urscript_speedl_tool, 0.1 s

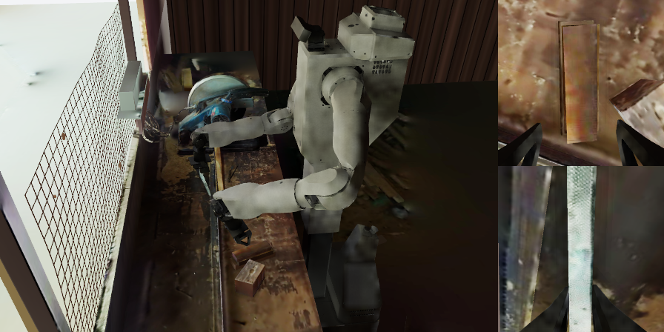R -239 1316 1856, 0 100 4, -94 1 -33, 19. L -21 1204 1276, 34 93 16, 42 0 -91, 62. Camera 1337, 0 56 83, 100 0 0

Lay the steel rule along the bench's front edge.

speedl(in_tool([0.000, 0.000, 0.000, 0.00, 0.00, 0.00]), a=5) # right
rq_move(211) # right
speedl(in_tool([0.000, 0.000, 0.000, 0.00, 0.00, 0.00]), a=5) # left
rq_move(75) # left
